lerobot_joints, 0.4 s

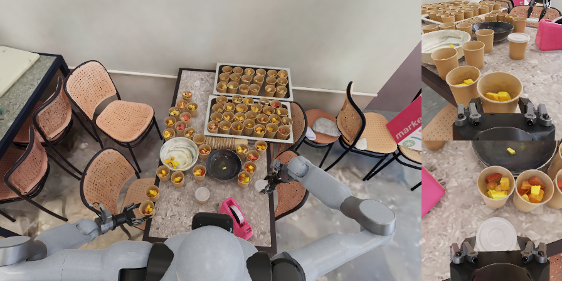R joints -142 -28 87 94 48 -28 -46, 469 -254 59, 12 35 -93, 95 -31 0, 74. L joints 25 11 66 -107 -54 -34 21, 297 312 64, 52 -69 -50, -80 -60 0, 64. Camera -101 6 1298, 56 2 -83, 7 -100 2
{"right_j1.pos": -142.3, "right_j2.pos": -28.2, "right_j3.pos": 86.8, "right_j4.pos": 94.2, "right_j5.pos": 48.5, "right_j6.pos": -27.8, "right_j7.pos": -45.7, "right_grip.pos": 83, "left_j1.pos": 25.4, "left_j2.pos": 11.4, "left_j3.pos": 65.6, "left_j4.pos": -107.1, "left_j5.pos": -54.5, "left_j6.pos": -33.6, "left_j7.pos": 20.9, "left_grip.pos": 71}

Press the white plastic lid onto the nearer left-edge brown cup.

{"right_j1.pos": -140.2, "right_j2.pos": -27.6, "right_j3.pos": 87.2, "right_j4.pos": 95.7, "right_j5.pos": 48.5, "right_j6.pos": -29.7, "right_j7.pos": -46.9, "right_grip.pos": 72, "left_j1.pos": 25.0, "left_j2.pos": 9.7, "left_j3.pos": 64.8, "left_j4.pos": -109.8, "left_j5.pos": -53.1, "left_j6.pos": -30.3, "left_j7.pos": 17.6, "left_grip.pos": 60}
